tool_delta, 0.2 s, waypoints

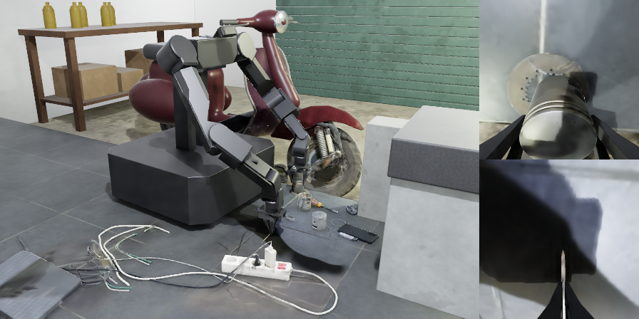R 127 855 1517, 1 100 0, 90 -1 -44, 2. L 287 827 1946, -3 100 0, -90 -3 43, 57. Base. Camera 879, 0 34 94, 100 0 0

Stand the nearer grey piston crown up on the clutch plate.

R500499503500500500498 L501493500501500500485 B500500500
